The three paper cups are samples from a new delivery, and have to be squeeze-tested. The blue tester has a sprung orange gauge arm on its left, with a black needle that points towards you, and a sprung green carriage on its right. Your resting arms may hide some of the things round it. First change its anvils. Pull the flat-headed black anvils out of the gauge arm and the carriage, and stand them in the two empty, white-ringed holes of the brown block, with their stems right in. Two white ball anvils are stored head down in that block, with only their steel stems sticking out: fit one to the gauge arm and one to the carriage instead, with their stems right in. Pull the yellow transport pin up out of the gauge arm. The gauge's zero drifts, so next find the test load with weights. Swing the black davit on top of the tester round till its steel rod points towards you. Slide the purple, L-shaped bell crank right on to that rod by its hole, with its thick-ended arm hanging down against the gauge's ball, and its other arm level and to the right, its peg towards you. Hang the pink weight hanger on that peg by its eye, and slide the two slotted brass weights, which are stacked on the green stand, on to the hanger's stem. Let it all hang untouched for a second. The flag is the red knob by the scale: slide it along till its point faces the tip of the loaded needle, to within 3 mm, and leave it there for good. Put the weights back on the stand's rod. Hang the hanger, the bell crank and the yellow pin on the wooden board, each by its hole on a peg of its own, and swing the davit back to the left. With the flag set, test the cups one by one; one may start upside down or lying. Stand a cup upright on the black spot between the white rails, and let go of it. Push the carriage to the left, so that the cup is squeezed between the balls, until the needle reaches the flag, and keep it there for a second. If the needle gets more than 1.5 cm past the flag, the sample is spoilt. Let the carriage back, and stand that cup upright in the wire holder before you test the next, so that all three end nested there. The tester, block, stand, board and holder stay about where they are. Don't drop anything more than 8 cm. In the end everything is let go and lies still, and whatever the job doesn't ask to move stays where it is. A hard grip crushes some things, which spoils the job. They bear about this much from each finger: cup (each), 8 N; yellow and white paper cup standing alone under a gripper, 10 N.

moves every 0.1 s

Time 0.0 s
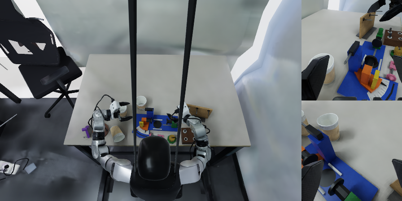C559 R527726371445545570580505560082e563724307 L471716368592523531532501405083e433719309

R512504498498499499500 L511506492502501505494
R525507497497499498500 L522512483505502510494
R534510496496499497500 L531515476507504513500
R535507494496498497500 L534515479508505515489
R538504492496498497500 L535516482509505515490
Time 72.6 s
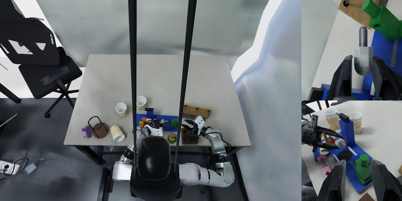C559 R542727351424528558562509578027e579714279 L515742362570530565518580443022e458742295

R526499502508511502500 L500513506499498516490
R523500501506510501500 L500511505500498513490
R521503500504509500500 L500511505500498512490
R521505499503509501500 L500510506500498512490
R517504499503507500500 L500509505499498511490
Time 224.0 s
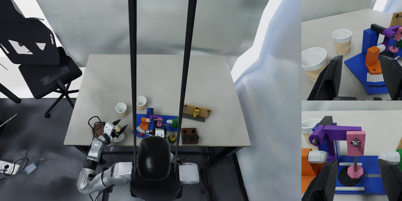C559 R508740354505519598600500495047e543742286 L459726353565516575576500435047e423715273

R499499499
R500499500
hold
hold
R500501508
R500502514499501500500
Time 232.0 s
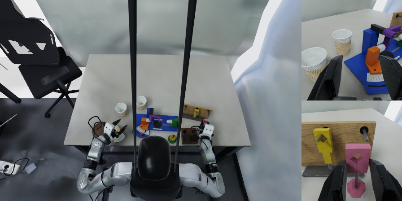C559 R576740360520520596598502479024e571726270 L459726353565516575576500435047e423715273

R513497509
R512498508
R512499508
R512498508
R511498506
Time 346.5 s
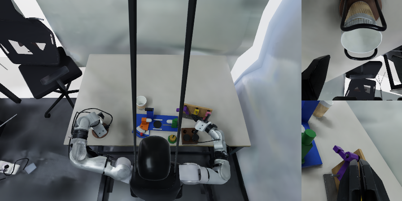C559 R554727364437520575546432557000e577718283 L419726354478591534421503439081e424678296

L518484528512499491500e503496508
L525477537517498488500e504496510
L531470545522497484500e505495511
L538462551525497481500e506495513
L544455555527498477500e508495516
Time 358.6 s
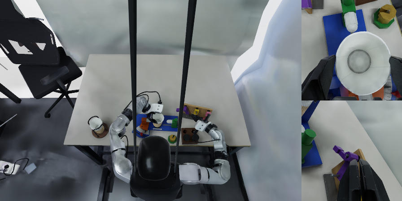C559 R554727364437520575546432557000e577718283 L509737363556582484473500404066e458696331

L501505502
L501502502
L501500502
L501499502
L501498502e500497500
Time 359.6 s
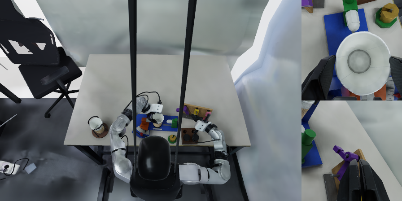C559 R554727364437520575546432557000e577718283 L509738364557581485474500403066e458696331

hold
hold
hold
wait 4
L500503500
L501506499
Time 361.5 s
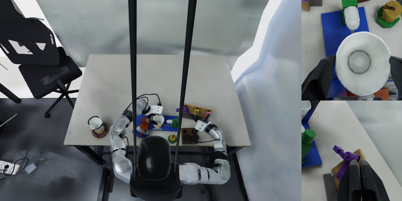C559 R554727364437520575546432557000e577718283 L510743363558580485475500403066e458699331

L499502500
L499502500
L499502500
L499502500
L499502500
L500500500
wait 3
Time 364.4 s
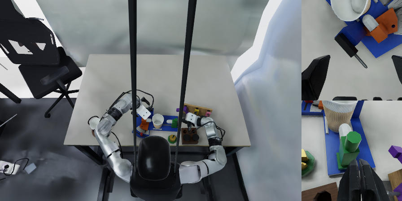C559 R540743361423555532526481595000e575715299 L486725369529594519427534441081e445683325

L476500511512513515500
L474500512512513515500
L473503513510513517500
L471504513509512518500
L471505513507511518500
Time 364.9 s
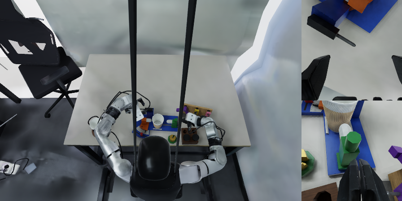C559 R540743361423555532526481595000e575715299 L475727374510595529410522461081e445682325

L473506512505510516500
L478505510504508512500
L482504509502506510500
L485504508501505508500
L486504507501503507500
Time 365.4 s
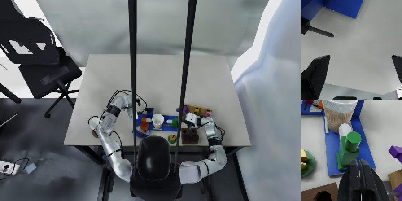C559 R540743361423555532526481595000e575715299 L468730379498594534404508473081e448683326

L488504506501502505500
L490505504500502504500
L491504504500502504500
L491504504500502504500
L491504504500502504500
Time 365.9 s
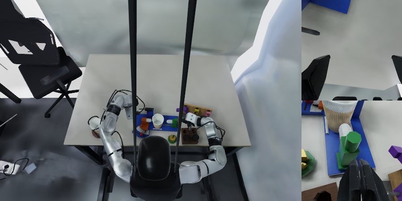C559 R540743361423555532526481595000e575715299 L464732381493593535403502477081e449683327

L493503503500501503500
L495502501
L497501500
hold
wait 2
R491500500
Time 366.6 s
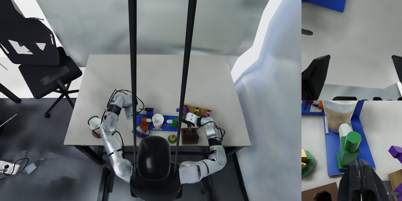C559 R540743361423555532526481595000e575715299 L463732381491593535403500477081e450684328

R483500500501501500500
R477500500
R476499500
R478501500
R477499499
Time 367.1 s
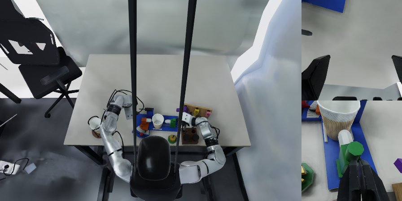C559 R533743362424556535529481594000e575716300 L463733381491593535403500477081e450684328

R479499499501498502500
R485499498
R487498498
R488498498
R486498498
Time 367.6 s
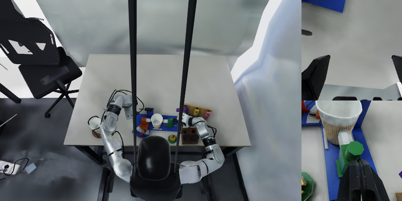C559 R529744362424555535529481594000e574716301 L463733381491593535403500477081e450684328

R487498498
R486498498501497501500
R485498498501497501500
R486498498501497501500
R488497497501497502500
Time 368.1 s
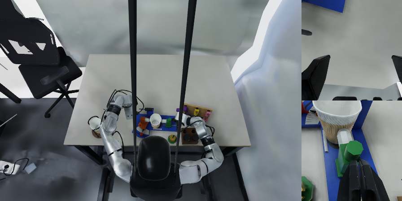C559 R527744363425556535529481594000e573717302 L463733381491593535403500477081e450684328

R489496497501497502500
R490496497501497502500
R491496497501497503500
R491496497501496503500
R491496497501496503500
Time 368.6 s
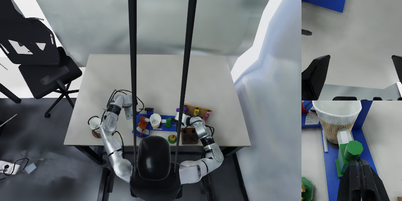C559 R527744363425557535529481594000e573717302 L463733381491593535403500477081e450684328

R491496497501497503500
R491496498501497502500
R491496497501497502500
R491496497501497502500
R491496497502497503500
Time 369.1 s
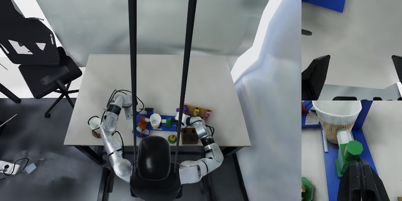C559 R527744363425557535529481594000e573717302 L463733381491593535403500477081e450684328

R491496497502497503500
R491496497501497503500
R491496497501497502500
R491496497501497502500
R491496497501497502500
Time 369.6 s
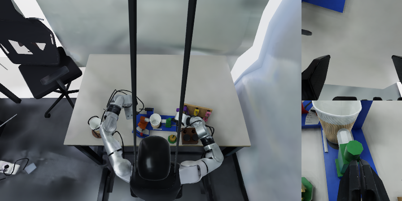C559 R527744363425557535529481594000e573717302 L463733381491593535403500477081e450683328

R491496497501497503500 L513493495
R491496497501497503500 L525487489
R491496497501497503500 L535483486500502499500
R491496497501497503500 L540485485501503498500
R491496497501497503500 L541488484501503499500
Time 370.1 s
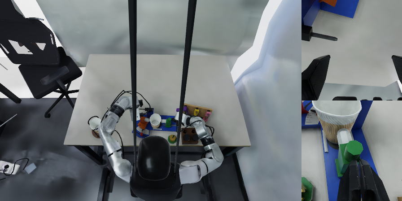C559 R527744363425557535529481594000e573717302 L472728376490593535402498478081e450681327

R491496497501497503500 L540490484501503499500
R491496497501497503500 L541493484502503499500
R491496497501497503500 L543497483502504498500
R491496497501497503500 L541499484502504498500
R494496497501497503500 L540501484501503499500e519491503
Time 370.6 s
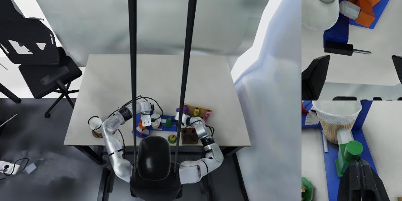C559 R527744363425557535529481594000e573717302 L488728369492592537402498482081e454679328

R498496497501497503500 L540504484501503499500e522491503
R500496497501497503500 L537508484
R502496497501497502500 L533514485500501499500
R504496497501497502500 L534516485
R504496497501498502500 L533516486
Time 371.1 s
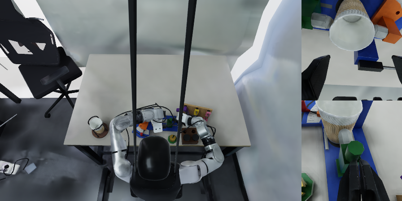C559 R529744362424556534528480594000e573716301 L503733362493592538401498486081e463678329

R507497498 L520511492
R509497498 L508504497
R515497498 Le503494498
R519497498 L502500499e504493498
R524498499 L502500498
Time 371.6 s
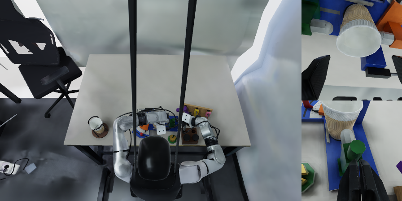C559 R534743361423555533526481595000e575716299 L506734361493592539401499485081e467678329

R526498499 L502500498
R524492501507503501500 L502499499
R521485502515506502500 L502499499
R518480504520508502500
R515475505523507502500
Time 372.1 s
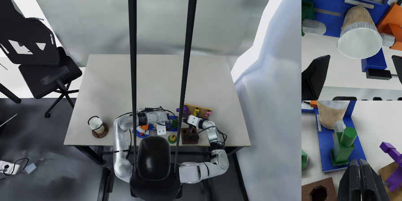C559 R544741361426549546533468589000e577715293 L507735360493592538401499485081e467678329

R515473506523507501500
R516474506523507501500
R515476505522507500500
R513480504519507500500
R510483503516505500500
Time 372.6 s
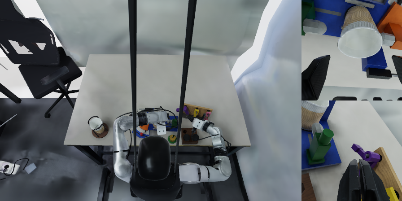C559 R550733363432533565542444572000e578716287 L507734360493592538401499485081e467678329

R506488502510503501500 Le503495498
R506491501508502501500 Le503495498
R507493501507503500500
R508493501508504500500 L499502500
R508493500508504500500
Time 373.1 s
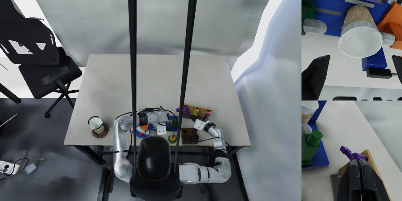C559 R552729364435525572544436563000e578717285 L507734360493592539401499485081e468677329

R508493500508504501500
R507493500507503500500
R505496500504502500500
R503498500
R502500499
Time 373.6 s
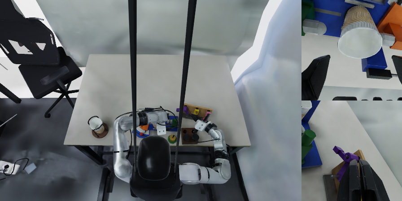C559 R554727364437520575546432557000e578717284 L507734360493592538401499485081e468677329

R502500499
hold
hold
hold
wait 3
L499508504501500500500
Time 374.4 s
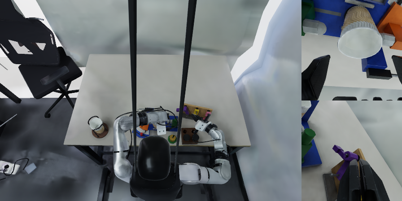C559 R555728364437520575546432557000e578717284 L507735360494592538401499485081e468677329

L498514506
L498517508
L498511507
L498509506
L498509505
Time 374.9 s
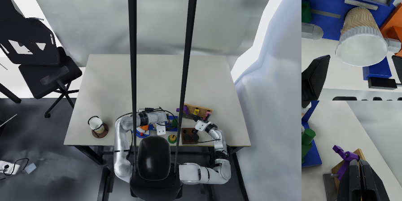C559 R554728364437520575546432557000e578717284 L507740362494592538401500485081e469680330

L498510505
L498509505
L498507504
L498506504
L499506504
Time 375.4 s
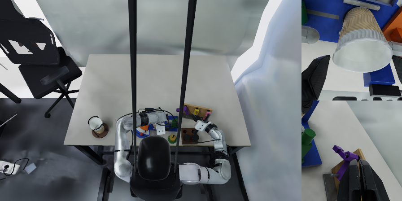C559 R554728364437520575546432557000e578717284 L506743364494592538401500485081e470682330

L499504503
L499501501
L499499500501500500495
L499500500501500500495
L499500500501500500495
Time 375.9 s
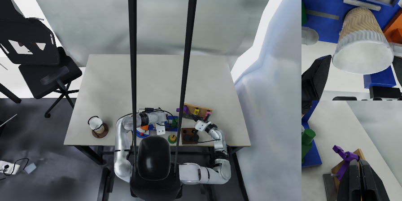C559 R554727364437520575546432557000e578717284 L506744364494592538401500484077e470682330

L499499501501500500495
L499500501501500501495
hold
hold
hold
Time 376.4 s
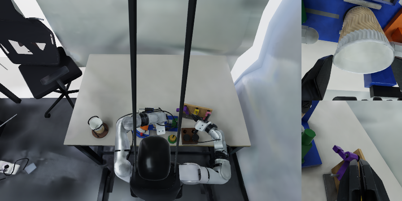C559 R554727364437520575546432557000e578717284 L506744364494592539401500484072e470682330

hold
L500500499500500500495
L500500499500500500495
hold
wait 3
L500500500500500500495
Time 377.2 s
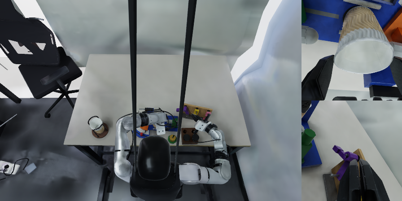C559 R554727364437520575546432557000e578717284 L506744364494592540401500484068e470682330

L500500500500500500495
hold
hold
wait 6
L500485500
L500470499
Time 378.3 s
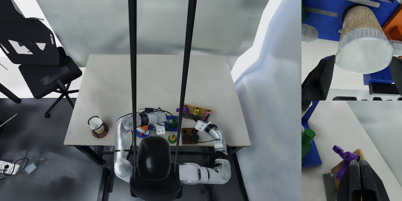C559 R554727364437520575546432557000e578717284 L506741365493591540401499485066e469681330

L501458499
L503457498
L499459480499499499500
L495460464499497499500
L483469462499495499500
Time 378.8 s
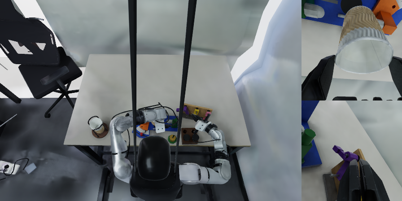C559 R554727364437520575546432557000e578717284 L503722359492591541402499482066e464670325

L476478471498494499500
L471482481499492499500e477480480
L470484490499493500500e479483480
L465487497498493501500
L461490503497493500500
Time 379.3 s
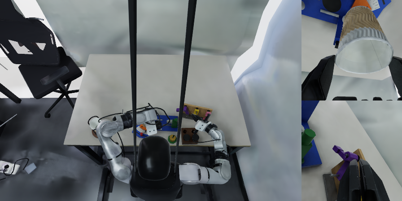C559 R554727364437520575546432557000e578717284 L489713354488591540404500472066e453663317

L475492503499495500500
L476491505500496500500
L471489508500495500500e489496488
L462486511500494500500e486496485
L474492507499495500500
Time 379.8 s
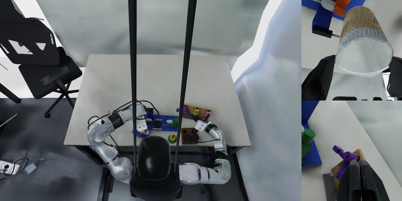C559 R554727364437520575546432557000e578717284 L476708357485591539406500465066e445662312

L474494506498495500500
L470491507499495500500
L462487509500494500500
L474491507501496500500e496497492
L473491506501496501500e498496492
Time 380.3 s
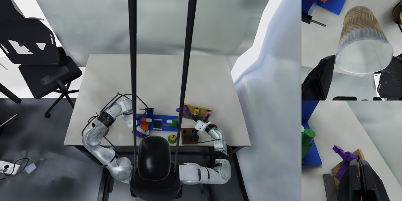C559 R554727364437520575546432557000e578717284 L463704359483591537409500459066e440663309

L468492505500495500500
L461492506499493499500
L473493505499495500500
L472495503499495501500
L467496501499495501500
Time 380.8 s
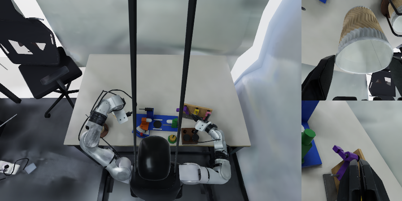C559 R554727364437520575546432557000e578717284 L450701361481592536412500452066e438664307

L459495501500494500500e496502497
L471496501500495500500e500499499
L471500499500495500500
L468503496499495500500
L460504495500494500500
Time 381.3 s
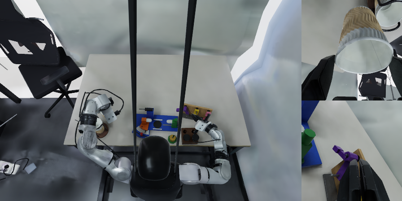C559 R554727364437520575546432557000e578717284 L435700361479592534416501445066e435665305

L471503497499495501500
L474509496500496501500
L474514494500497501500
L469517492499497501500
L477514494499498501500
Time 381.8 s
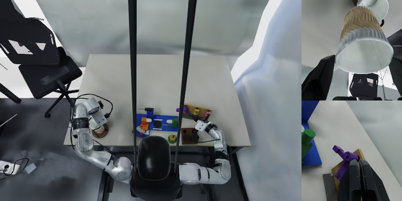C559 R554727364437520575546432557000e578717284 L422705358477592533420501440066e432669303

L482513496
L487514497
L490514498499499501500
L493511498
L495509499
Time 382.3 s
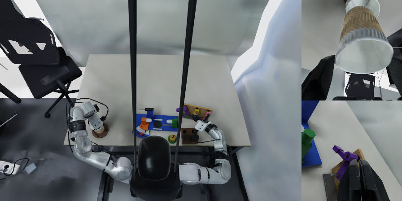C559 R554727364437520575546432557000e578717284 L417710357476592532421501439066e429671302

L495508500
L496507500
L496507500
L496507499
L498506500
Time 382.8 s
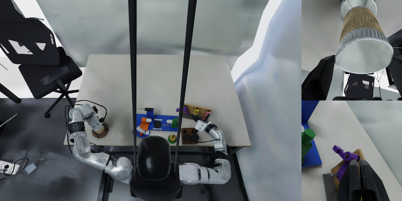C559 R554727364437520575546432557000e578717284 L415713356476592532421501438066e428673301

L500503501
L501501502
L501501502
L501501502
hold
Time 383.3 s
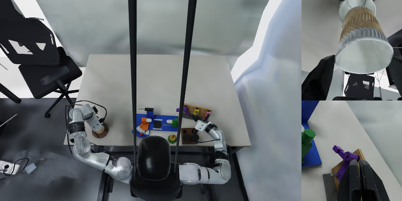C559 R554727364437520575546432557000e578717284 L414714356476592532421500439066e428673301

hold
hold
hold
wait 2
L500509500
L501518501
